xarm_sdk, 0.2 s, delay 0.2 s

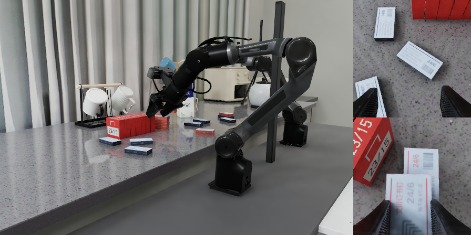R 403 69 85, 51 19 -84, 34 -94 0, 32. L 244 319 120, 71 1 -71, -3 -100 -5, 60. Camera -344 999 261, 59 -79 -17, -80 -60 1
right.set_servo_cartesian([402.7, 69.3, 84.8, -179.8, -33.1, 19.8])
right.set_gripper_position(274)
left.set_servo_cartesian([243.9, 319.2, 119.5, -176.2, -44.8, -4.3])
left.set_gripper_position(509)

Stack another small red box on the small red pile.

right.set_servo_cartesian([405.8, 60.9, 110.5, -180.8, -35.6, 19.9])
right.set_gripper_position(186)
left.set_servo_cartesian([255.9, 316.8, 122.5, -179.5, -46.6, -1.1])
left.set_gripper_position(512)
